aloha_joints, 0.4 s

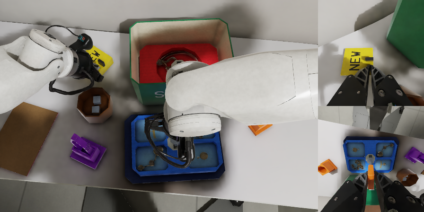R joints 29 -68 -32 -121 1 -5 57, 310 -12 159, 15 3 -99, -15 99 0, 13. L joints 25 -31 -3 -88 -76 41 -1, 512 243 44, 43 -26 -87, -52 -85 0, 0. Camera 88 12 787, 39 4 -92, 9 -100 0
[0.431, -0.535, -0.059, -1.539, -1.322, 0.718, -0.010, 0.00, 0.511, -1.192, -0.564, -2.120, 0.014, -0.084, 1.003, 0.16]

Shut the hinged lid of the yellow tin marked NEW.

[0.432, -0.538, -0.057, -1.536, -1.323, 0.712, -0.001, 0.00, 0.504, -1.192, -0.571, -2.119, 0.004, -0.082, 0.997, 0.00]
